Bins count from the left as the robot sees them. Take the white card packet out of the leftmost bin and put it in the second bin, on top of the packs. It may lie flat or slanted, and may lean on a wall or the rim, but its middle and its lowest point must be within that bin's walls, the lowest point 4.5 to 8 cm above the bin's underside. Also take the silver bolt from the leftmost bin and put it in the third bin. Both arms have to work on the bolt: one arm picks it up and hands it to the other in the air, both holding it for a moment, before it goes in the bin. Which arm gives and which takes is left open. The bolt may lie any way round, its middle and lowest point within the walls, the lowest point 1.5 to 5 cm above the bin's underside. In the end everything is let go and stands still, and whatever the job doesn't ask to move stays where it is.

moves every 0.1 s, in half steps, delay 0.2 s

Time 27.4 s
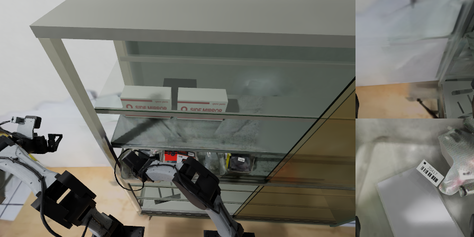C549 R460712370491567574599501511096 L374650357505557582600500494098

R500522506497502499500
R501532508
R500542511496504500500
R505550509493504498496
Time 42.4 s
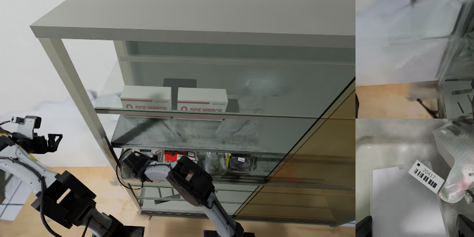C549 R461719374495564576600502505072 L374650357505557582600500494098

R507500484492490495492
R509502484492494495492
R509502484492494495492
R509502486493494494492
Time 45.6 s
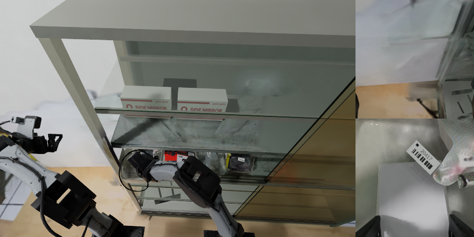C549 R463719369489572568599501516058 L374650357505557582600500494098

R483436500507504508500
R482428503513502506500
R481422505524498506500
R478414509533494509500
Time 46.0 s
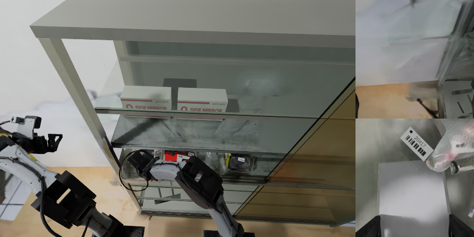C549 R465718366490576564599500515058 L374650357505557582600500494098

R476412520538492509500
R474410532541492508500
R470418539541492506500
R472424545543494505500
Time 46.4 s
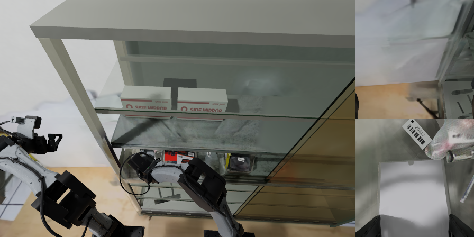C549 R466717363490577564598496520058 L374650357505557582600500494098

R476436548539494502500
R481450550539494500500
R481452552539492496500
R483454556538492494500
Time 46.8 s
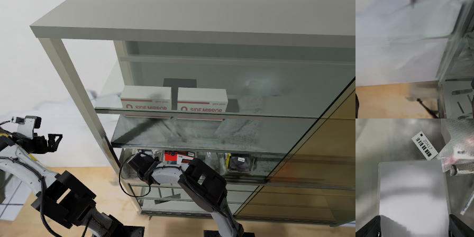C549 R464715364488572568595490528058 L374650357505557582600500494098

R479460551536484488500
R476464548535480484500
R476466544531476481500
R478468538530474478500
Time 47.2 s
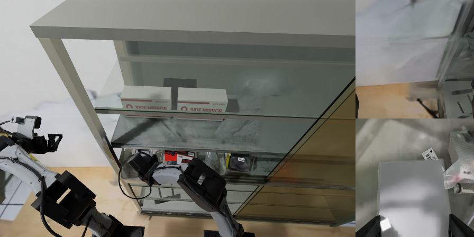C549 R462714367484568572591481538058 L374650357505557582600500494098

R483456534528474478500
R484440530528472478500
R486440525526472477500
R491438521523470476500
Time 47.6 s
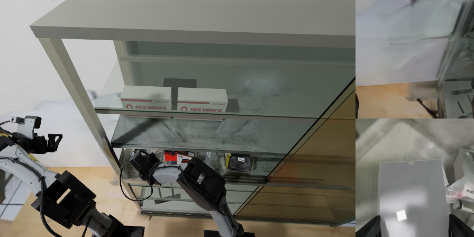C549 R461714368483567572580466550058 L374650357505557582600500494098

R493432520524470478500
R495428519524470478500
R493428520522470479500
R493430520522470479500
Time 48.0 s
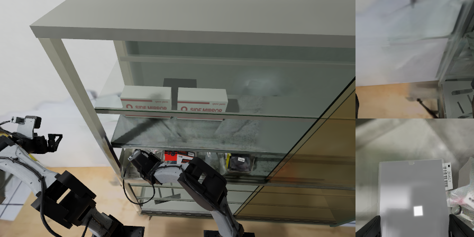C549 R462715367481569570562453563058 L374650357505557582600500494098

R495430519520470479500
R496432519520470479500
R499430515519468478500
R500430511517468478500
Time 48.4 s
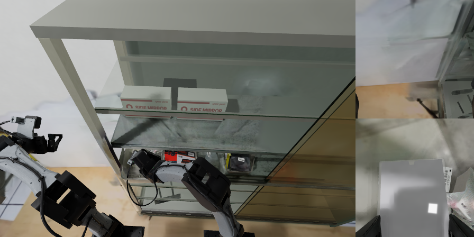C549 R462714365480571567545446571058 L374650357505557582600500494098

R502426506518470480500
R503422501517470483500
R499416496519474488500
R493412492519478493500
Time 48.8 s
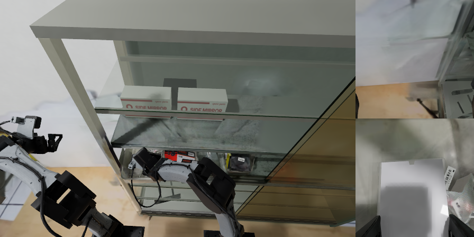C549 R465712362479576562520441579058 L374650357505557582600500494098

R491410493521486498500
R491412493520490503500
R491414493521494505500
R491416493522496507500
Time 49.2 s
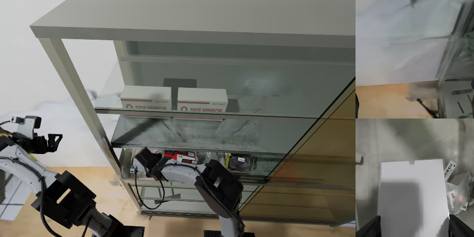C549 R468708358480578559505441580058 L374650357505557582600500494098

R490418491521500509500
R492422490520502512500
R495426487520506512500
R499426487520508514500
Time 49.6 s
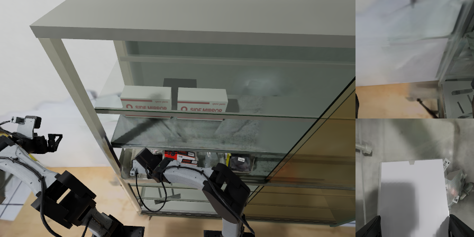C549 R469703354479578559500440580058 L374650357505557582600500494098

R504424488521512516500
R508422488522516517500
R510414494525526527500
R511404500529536536500
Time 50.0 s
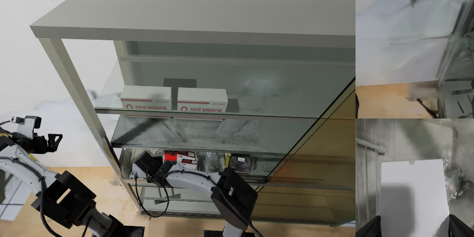C549 R469698348476577559500439579058 L374650357505557582600500494098

R506406510530542544500
R501408519530544551500
R502410527530546555500
R501410532534546560500
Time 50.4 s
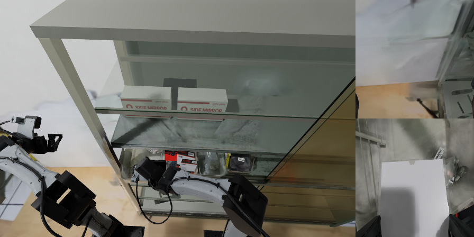C549 R473695344478574563509437577058 L374650357505557582600500494098

R502408533534546562500
R500406534535544564500
R504404537536544565500
R506404538537544567500
